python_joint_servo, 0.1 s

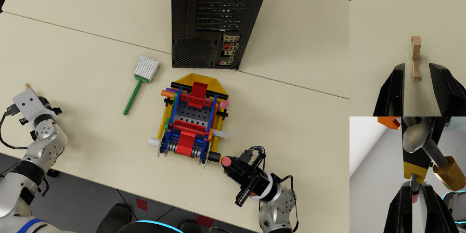R joints -26 -49 39 11 -96 54 -69, 252 -82 236, 12 79 60, -91 33 -26, 7. L joints -20 65 -28 14 -94 -2 49, 304 423 43, 53 68 -50, 79 -61 0, 27. Camera 81 -28 942, 31 10 -95, 30 -96 0
right.servo_j([-0.458, -0.849, 0.687, 0.195, -1.681, 0.941, -1.204])
right.gripper.move(0.007)
left.servo_j([-0.348, 1.129, -0.486, 0.237, -1.647, -0.026, 0.849])
left.gripper.move(0.027)

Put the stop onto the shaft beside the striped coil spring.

right.gripper.move(0.000)
left.servo_j([-0.350, 1.129, -0.488, 0.232, -1.633, -0.027, 0.849])
left.gripper.move(0.026)
